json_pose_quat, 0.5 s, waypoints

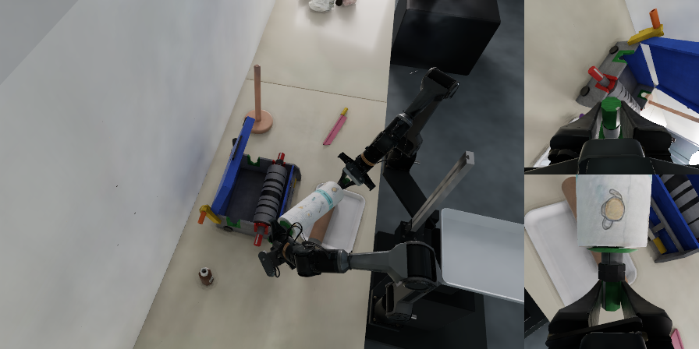R 195 -89 127, 38 23 -90, 80 -57 19, 23. L 389 209 195, 47 -49 -74, 54 -50 68, 23. Camera 316 639 1234, 13 -52 -84, -97 -25 0
{"right": {"position": [0.195, -0.089, 0.127], "rotation": [0.011, -0.856, -0.464, -0.229], "gripper": 0.023}, "left": {"position": [0.389, 0.209, 0.195], "rotation": [0.339, 0.857, 0.365, 0.130], "gripper": 0.023}}

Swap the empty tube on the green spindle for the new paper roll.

{"right": {"position": [0.190, -0.092, 0.124], "rotation": [0.173, -0.856, -0.470, -0.130], "gripper": 0.000}, "left": {"position": [0.390, 0.207, 0.197], "rotation": [0.429, 0.829, 0.313, 0.177], "gripper": 0.000}}
